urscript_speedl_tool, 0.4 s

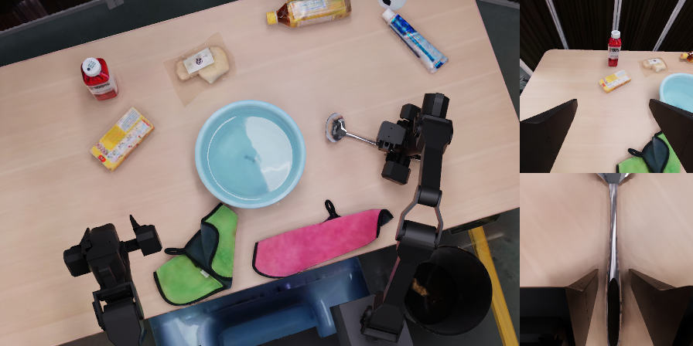R 318 1975 420, -33 94 10, 32 1 95, 35. L -306 1692 194, -22 62 76, 96 -2 29, 86. Camera 1991, 0 98 18, 100 0 0

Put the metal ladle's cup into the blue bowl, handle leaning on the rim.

speedl(in_tool([-0.001, 0.000, 0.000, 0.00, 0.00, -0.01]), a=5) # right
rq_move(255) # right
speedl(in_tool([0.000, 0.000, 0.000, 0.00, 0.00, 0.00]), a=5) # left
rq_move(0) # left
